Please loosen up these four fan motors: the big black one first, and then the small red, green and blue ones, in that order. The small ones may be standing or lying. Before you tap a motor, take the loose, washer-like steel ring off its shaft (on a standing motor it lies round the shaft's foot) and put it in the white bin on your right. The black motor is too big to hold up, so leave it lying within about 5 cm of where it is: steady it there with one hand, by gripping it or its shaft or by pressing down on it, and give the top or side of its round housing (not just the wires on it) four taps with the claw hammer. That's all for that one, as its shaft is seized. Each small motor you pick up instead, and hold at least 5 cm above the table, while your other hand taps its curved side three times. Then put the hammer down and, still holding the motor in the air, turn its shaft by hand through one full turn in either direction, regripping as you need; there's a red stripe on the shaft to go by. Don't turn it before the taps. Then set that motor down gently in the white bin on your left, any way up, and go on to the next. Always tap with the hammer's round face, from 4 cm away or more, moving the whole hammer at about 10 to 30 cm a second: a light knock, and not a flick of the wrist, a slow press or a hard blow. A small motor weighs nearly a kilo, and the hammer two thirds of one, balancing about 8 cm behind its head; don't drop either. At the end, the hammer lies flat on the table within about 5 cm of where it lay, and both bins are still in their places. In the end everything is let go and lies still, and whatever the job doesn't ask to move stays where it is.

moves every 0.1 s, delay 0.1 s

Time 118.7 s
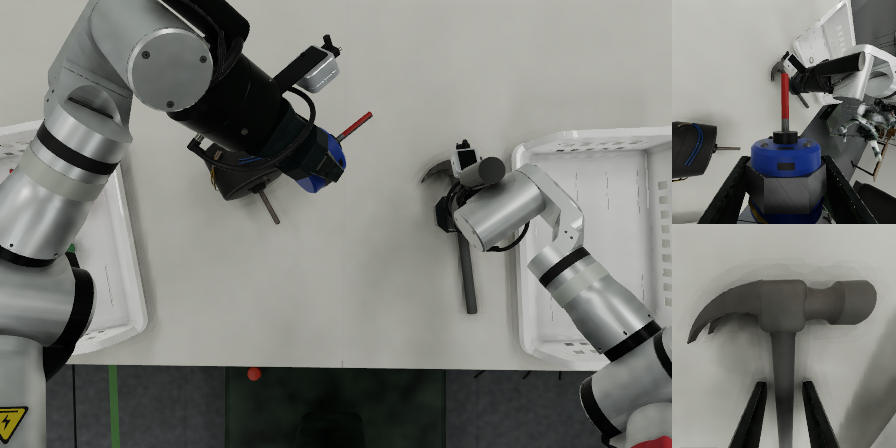C591 R556719253500600500599500512028e582623205 L493647268552581473564442449070e426603232

R500500501500500500481
R500500502500500500481
R500500502500500500481
hold
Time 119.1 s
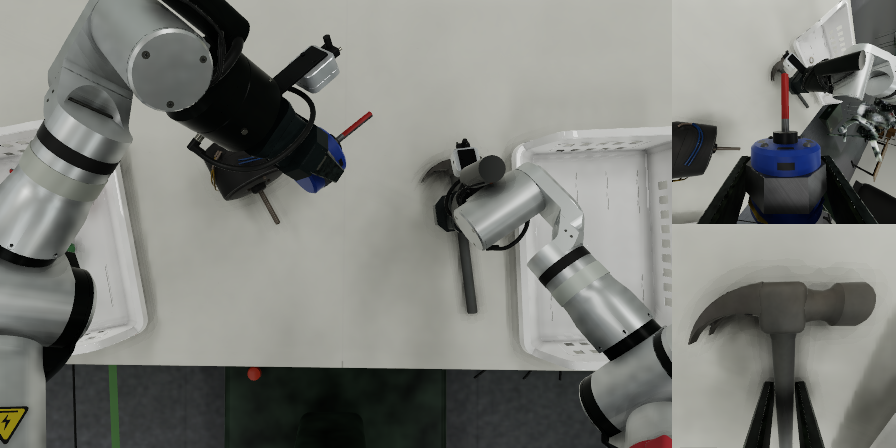C591 R556719254500600499599500512020e582623205 L493647268552581473564442449070e426603232

hold
hold
R500484500
R500468500
R495458503505492500490
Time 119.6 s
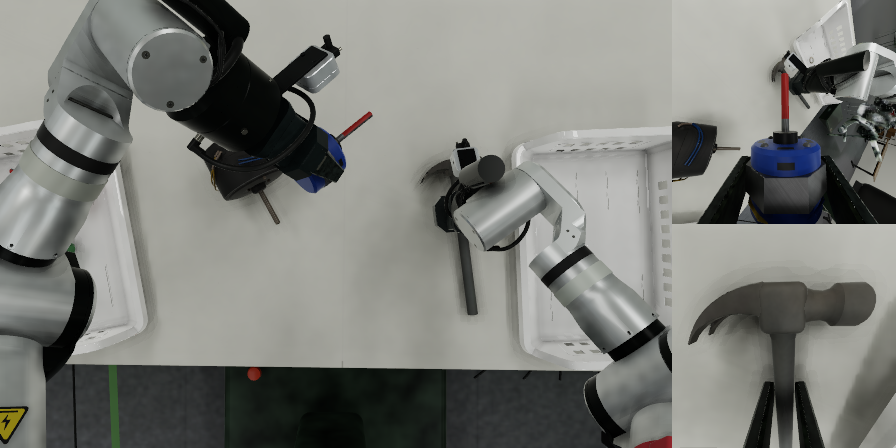C591 R555715253500600499599500512020e584622205 L493647268552581473564442449070e426603232

R491455504510485499490
R482466502514476497490
R478478501517469495490
R472482500517467494490
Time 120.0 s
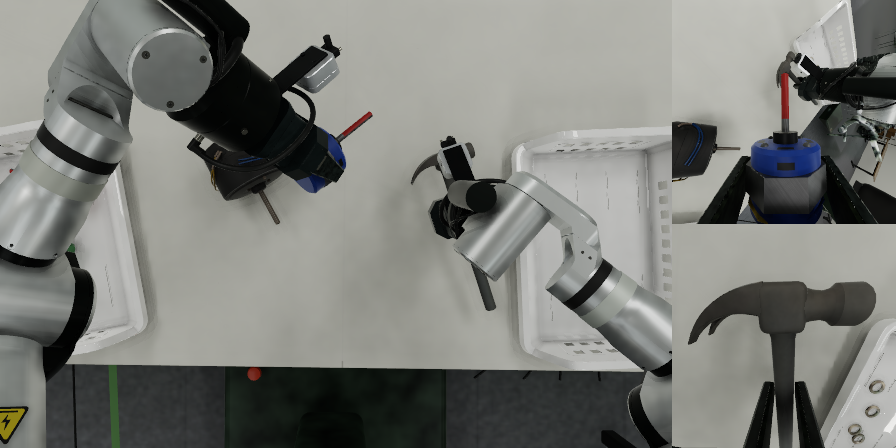C591 R551701255502599512594495532020e592617204 L493647268552581473564442449070e426603232

R471482501518468493490
R468478502518468491490
R466474502518467490490
R463468503518467492490
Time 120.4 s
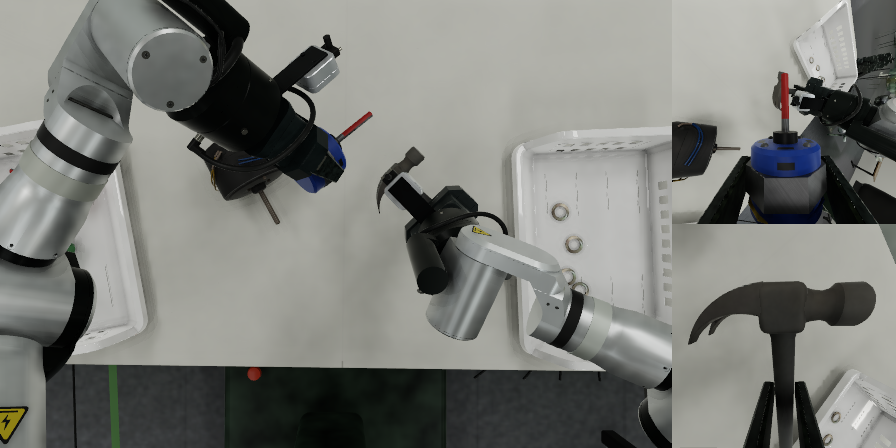C591 R538693256501591540562468571020e593616204 L493647268552581473564442449070e426603232

R462465502517467493490
R472471502517467493490
R481478503518467493490e512491498
R489485502519469493490e515492493
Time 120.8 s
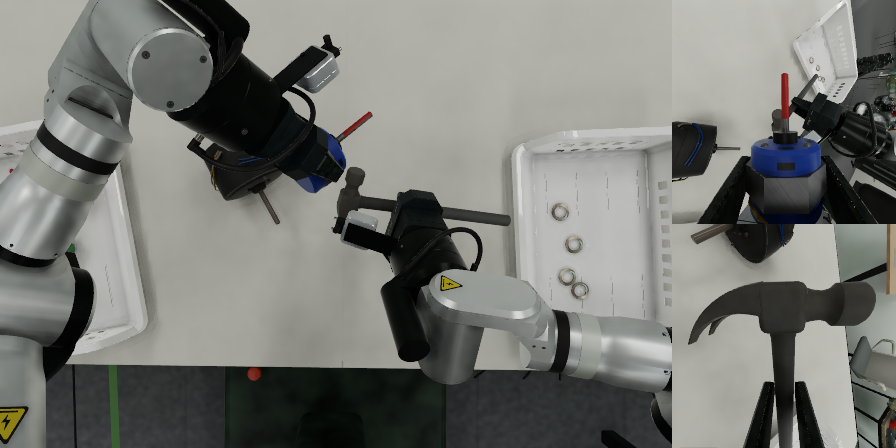C591 R525682256488581557524447581020e593614207 L493647268552581473564442449070e426603232

R491489500519471493490
R496494499516477493490
R498495501514482494490
R500497501508491497490
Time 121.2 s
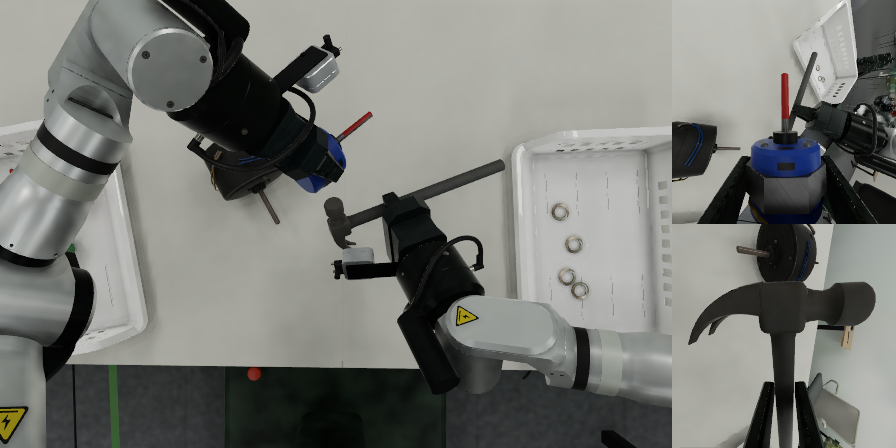C591 R520677257467566568482425563020e599611204 L493647268552581473564442449070e426603232

hold
R501499501
R500498502
R500498502
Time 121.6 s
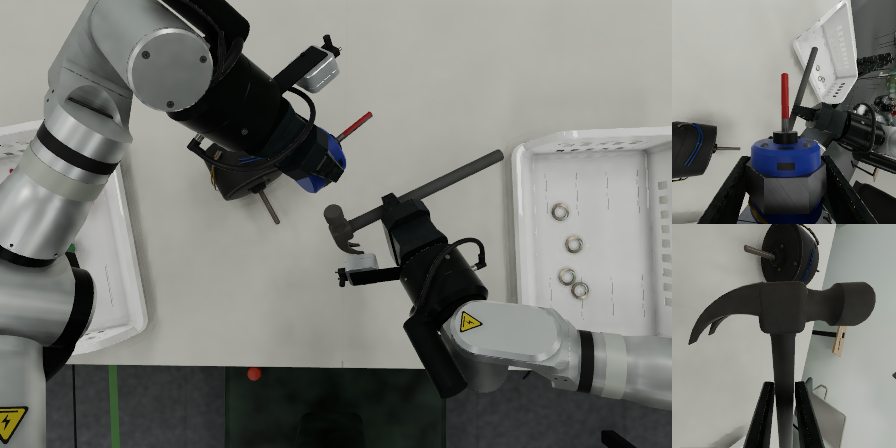C591 R520677257465563569477423559020e600610204 L493647268552581473564442449070e426603232

R500498502
R500498502
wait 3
R495486512
R490472523
R487461531
R487460530
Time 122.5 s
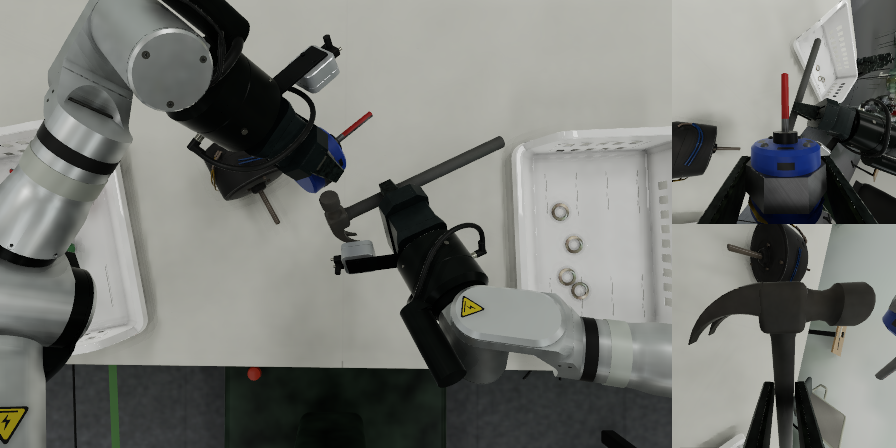C591 R518670262466564569477423560020e599607207 L493647268552581473564442449070e426603232

R497490507
R506519485
R510536472 L500502498
R512543468
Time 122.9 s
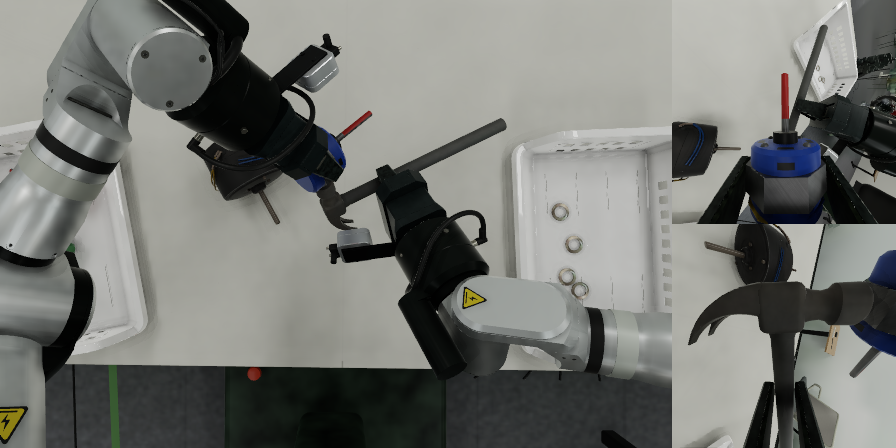C591 R518668264465562571478421558020e599606209 L493646268552581474564442449070e426603232

R502511491e501509490
R493482512e497495509
R486461529
R487461530
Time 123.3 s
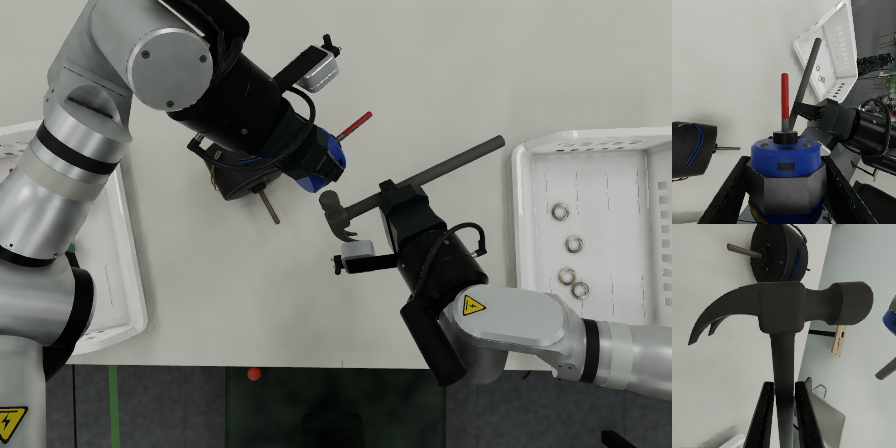C591 R518670262466564569477423560020e599608206 L493647268552581473564442449070e426603232

R497490507
R506519485
R510536471
R512543467
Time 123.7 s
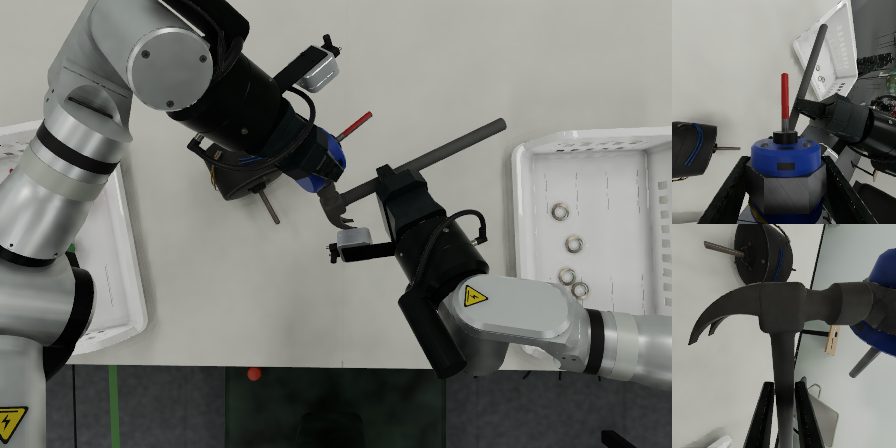C591 R517666266465561571478421557020e599606208 L493647268552581473564442449070e426603232

R502511490
R493481513
R486460530e494487520
R487460531e493487520
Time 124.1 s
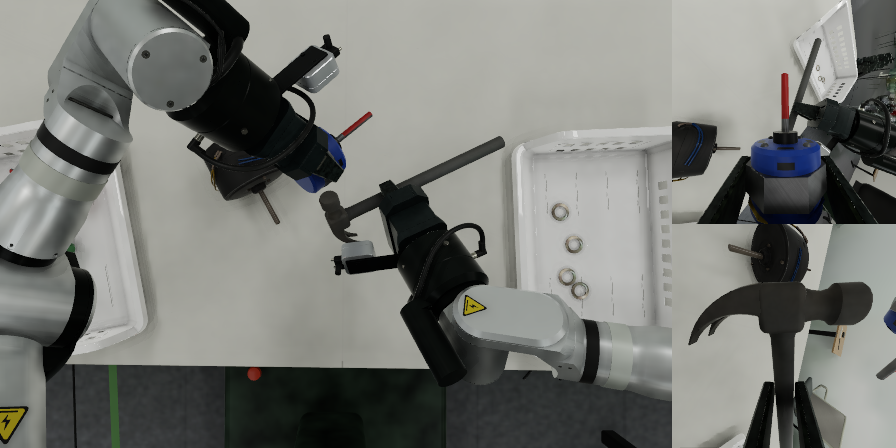C591 R518670262466564569477423560020e599608206 L493647268552581473564442449070e426603232

R497492505
R505520484
R509536471
R512542467
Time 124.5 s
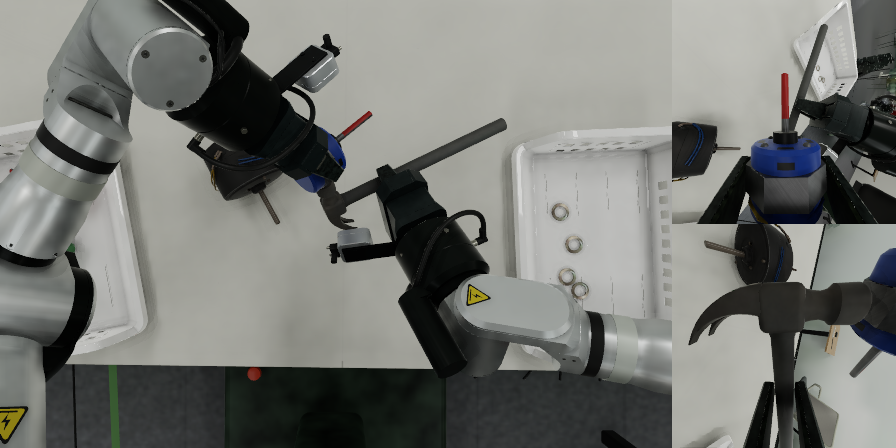C591 R518668264465562571478421557020e599608206 L493647268552581473564442449070e426603232

R506526480
R502511491
R499501498
R499501498
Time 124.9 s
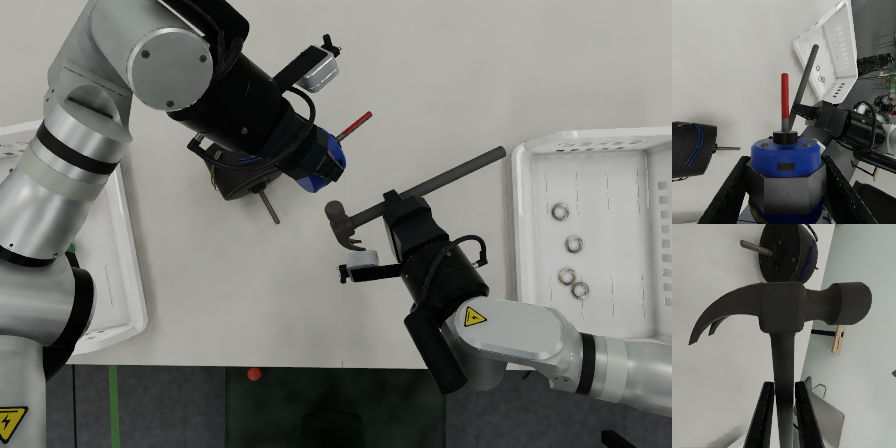C591 R520677258465563570477422559020e600613200 L493647268552581473564442449070e426603232

R499501498
R498501498
R499500499
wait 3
R501502499494509502490
R503503499489518505490
R506505500486526509490
R510509499484531510490
R517515498483532509490
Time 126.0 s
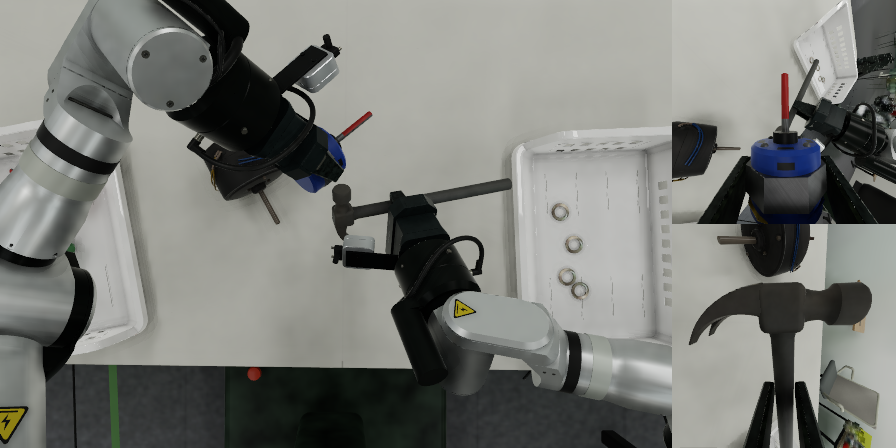C591 R523679257480572566504433574020e596616200 L493647268552581473564442449070e426603232

R522519499483533509490
R532525499483533508490
R536528498482533508490e496510488
R538527498481533507490e496508490
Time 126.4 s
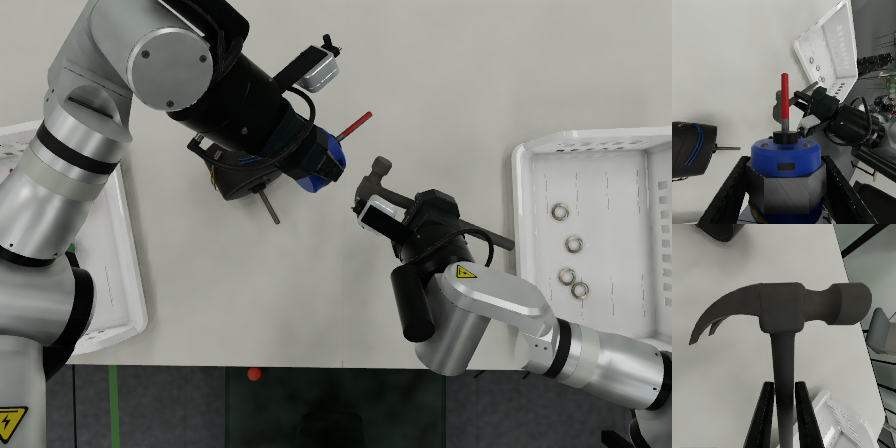C591 R534688256497586551549457575020e593621198 L493647268552581473564442449070e426603232

R536525498482534507490
R532519499483534508490
R529515498482533508490
R526513498482533508490
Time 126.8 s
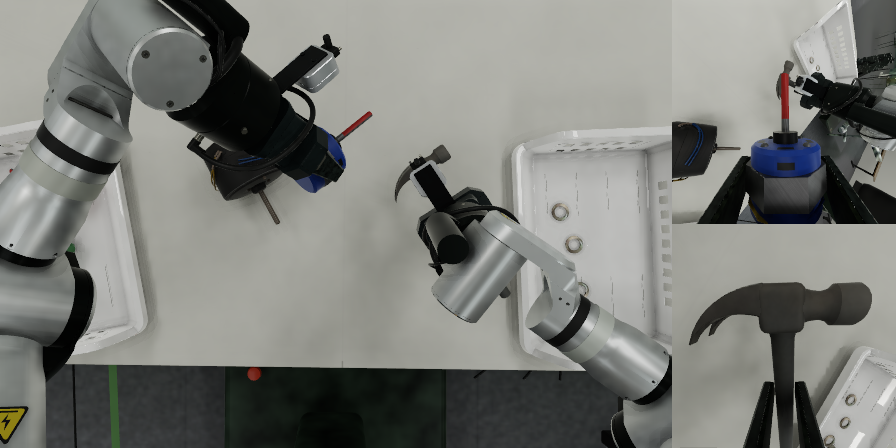C591 R547697254505597525585483550020e591623196 L493647268552581473564442449070e426603232

R523512499482533507490
R515526501487524505490
R508540501492514503490
R502538498496506501490
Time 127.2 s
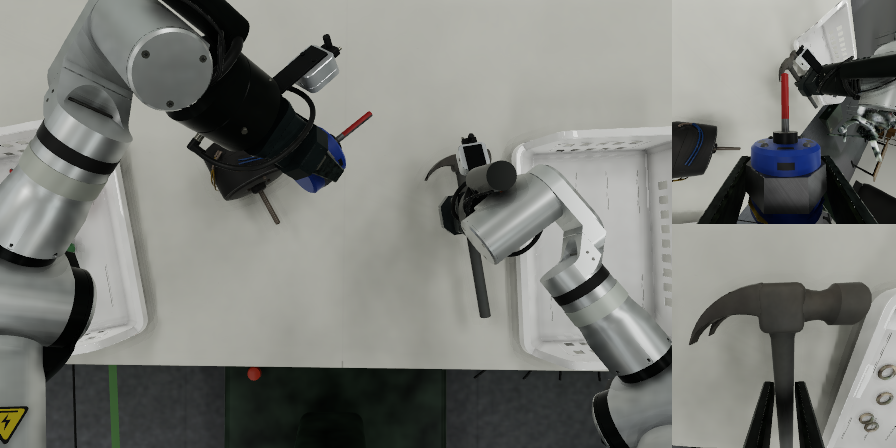C591 R556706254502600503599498515020e587624199 L493647268552581473564442449070e426603232

R499529499
R498520500
R499516499
R499508500499500500531
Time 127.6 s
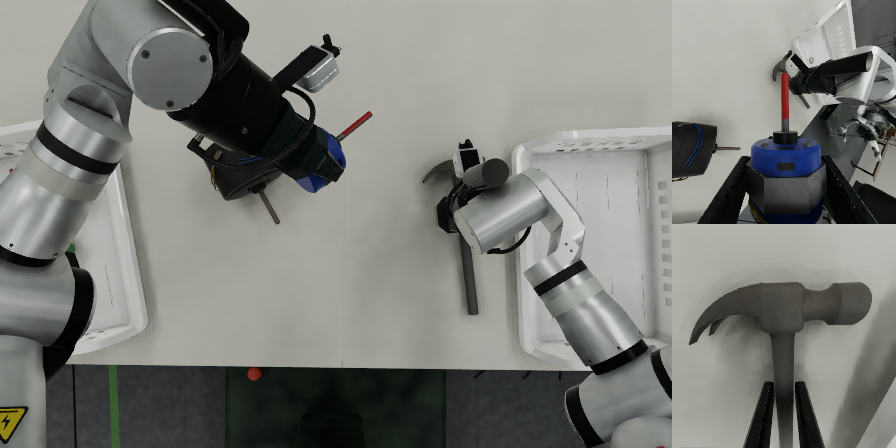C591 R556718253501600501599499511020e581627200 L493647268552581473564442449070e426603232

R499503499499500500531
R499501499499500500524
R501502497499500500506
R500501498
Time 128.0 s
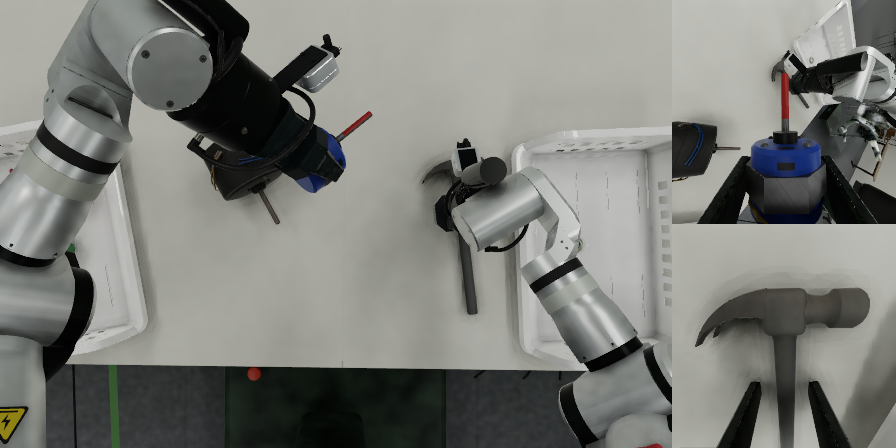C591 R556719254501600501599499511049e580627201 L493647268552581473564442449070e426603232

R501501498
R501501498
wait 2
R500485499 L506500492501509496490
R500470499 L511501484502518492490
